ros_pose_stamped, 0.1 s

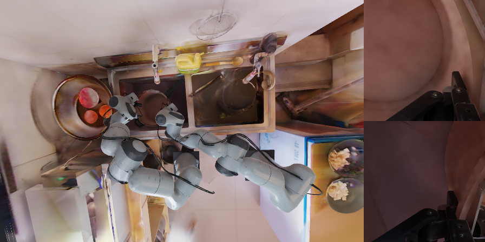R 401 396 149, 15 0 -99, 15 99 2, 8. L 449 666 150, -6 -4 -100, 19 98 -6, 9. Camera 436 202 1314, -12 8 -99, -5 -100 -8
right_pose: {position: {x: 0.4007, y: 0.3963, z: 0.1488}, orientation: {x: 0.073, y: 0.994, z: 0.003, w: 0.076}}
right_gripper: {position: 0.0083}
left_pose: {position: {x: 0.4494, y: 0.6665, z: 0.1498}, orientation: {x: -0.097, y: -0.995, z: 0.025, w: 0.030}}
left_gripper: {position: 0.0087}

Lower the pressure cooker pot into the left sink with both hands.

right_pose: {position: {x: 0.4026, y: 0.3806, z: 0.1248}, orientation: {x: 0.076, y: 0.995, z: -0.012, w: 0.069}}
right_gripper: {position: 0.0000}
left_pose: {position: {x: 0.4507, y: 0.6551, z: 0.1273}, orientation: {x: -0.084, y: -0.996, z: 0.020, w: 0.026}}
left_gripper: {position: 0.0002}
